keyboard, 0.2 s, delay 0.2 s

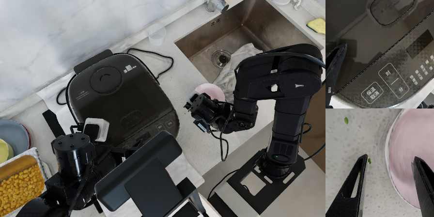R 138 736 250, -18 86 48, 67 -25 70, 43. L -105 544 105, 29 71 64, 95 -26 -14, 89. Camera 774, 0 94 33, 100 0 0

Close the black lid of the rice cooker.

R> a1 r2 z4 L> r3
